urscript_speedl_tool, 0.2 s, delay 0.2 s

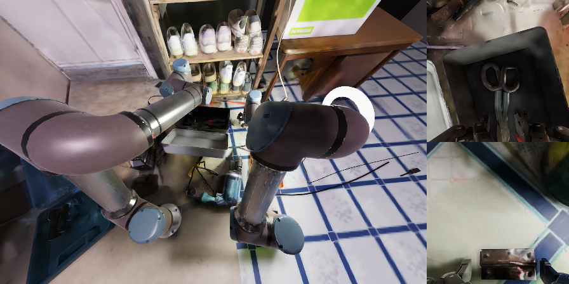R 224 762 541, 4 100 5, 74 0 -68, 87. L -158 616 561, -1 100 0, 40 0 92, 45. Camera 770, -2 88 47, 100 3 0

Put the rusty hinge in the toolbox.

speedl(in_tool([0.000, -0.003, -0.006, -0.01, -0.01, 0.00]), a=5) # right
rq_move(142) # right
speedl(in_tool([0.000, 0.000, 0.000, 0.00, 0.00, 0.00]), a=5) # left
rq_move(125) # left
